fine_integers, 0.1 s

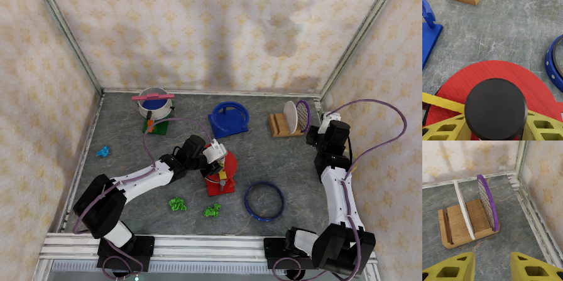R 387 -398 231, 83 -20 -53, -23 -97 1, 23. L 297 -33 126, 34 -69 -64, -89 -45 0, 34. Camera -108 11 995, 50 -1 -87, 1 -100 2
38702,-39751,23075,26268,-3027,14624,2320,29732,-3318,12598,21317,-13088,9913,3383

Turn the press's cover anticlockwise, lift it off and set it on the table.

38693,-39751,23055,26271,-3028,14618,2356,30162,-2654,13293,22396,-11870,10410,1478
